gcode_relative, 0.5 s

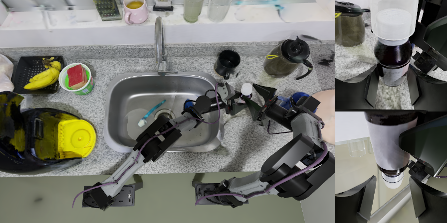R 368 -338 345, 69 67 -28, -71 70 -6, 61. L 370 -344 269, 17 -96 24, -98 -13 18, 47. Camera 78 -20 1001, 32 0 -95, -2 -100 -1

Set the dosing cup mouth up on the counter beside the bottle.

T1 G91 G1 X7.2 Y7.3 Z-2.4 A0.0 B0.0 C0.0 S60.0
T2 G91 G1 X0.0 Y0.0 Z0.0 A0.0 B0.0 C0.0 S2.3
